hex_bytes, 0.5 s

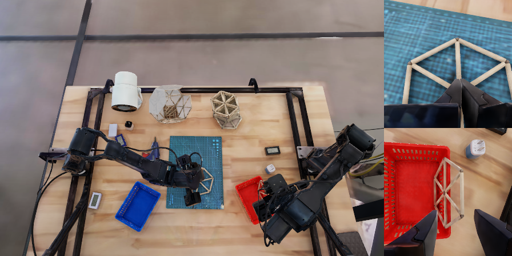R 282 903 165, 3 93 35, 91 -17 39, 34. L 23 1036 251, 60 79 15, 24 1 -97, 0. Camera 1054, 0 91 42, 100 0 0

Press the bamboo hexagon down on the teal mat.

8028048038008008008E67F17FF82C800800800FFF
